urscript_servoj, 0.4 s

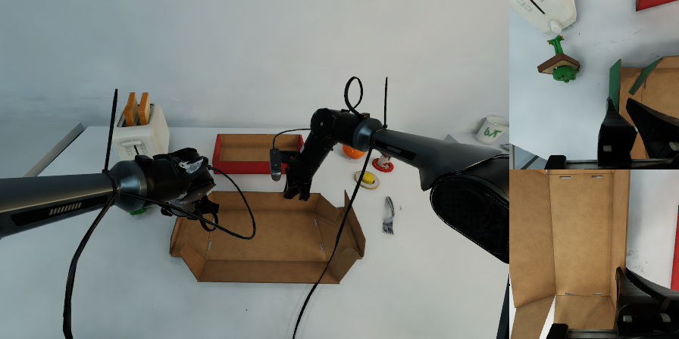R joints 22 120 -100 16 68 -73, 391 -72 77, -1 26 -97, 100 -2 -1, 2. L joints -35 95 -62 34 58 -53, 319 190 96, 34 31 -89, 1 -94 -33, 27. Camera 15 32 512, 73 -2 -68, -1 -100 2
servoj([0.3827, 2.1009, -1.7375, 0.2839, 1.1843, -1.2808]) # right
rq_move(249) # right
servoj([-0.6196, 1.6587, -1.0757, 0.5874, 1.0168, -0.9164]) # left
rq_move(187) # left

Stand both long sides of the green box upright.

servoj([0.3806, 2.1163, -1.7640, 0.2894, 1.2143, -1.2816]) # right
rq_move(255) # right
servoj([-0.6714, 1.4777, -1.0061, 0.5215, 0.9852, -0.8909]) # left
rq_move(124) # left
